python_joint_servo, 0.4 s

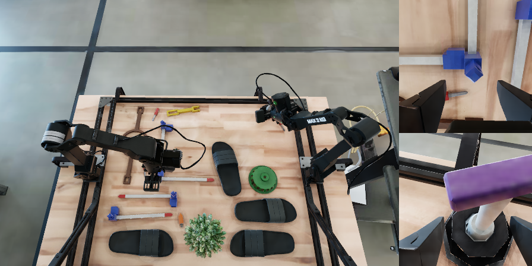R joints -56 91 27 16 13 13, 310 -302 35, 67 18 -72, 26 -97 0, 58. L joints -2 95 65 -63 0 -2, -12 184 95, -1 3 -100, -100 1 1, 46. Camera -294 14 1054, 43 0 -90, 1 -100 0
right.servo_j([-0.978, 1.589, 0.473, 0.287, 0.233, 0.219])
right.gripper.move(0.058)
left.servo_j([-0.042, 1.666, 1.138, -1.091, 0.007, -0.032])
left.gripper.move(0.046)

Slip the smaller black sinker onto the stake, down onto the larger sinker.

right.servo_j([-0.967, 1.458, 0.528, 0.089, 0.238, 0.220])
right.gripper.move(0.080)
